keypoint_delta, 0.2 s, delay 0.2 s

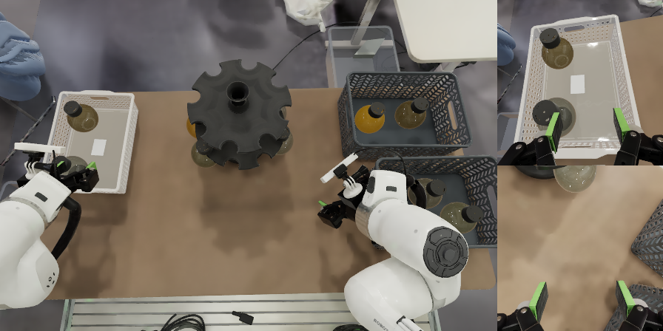R 213 754 184, -19 87 46, 78 -15 61, 85. L -412 721 241, 0 70 71, 100 1 -1, 64. Camera 862, 0 95 32, 100 0 0

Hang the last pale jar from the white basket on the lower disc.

R500500500503499503497501497 L470501495483502504492503492
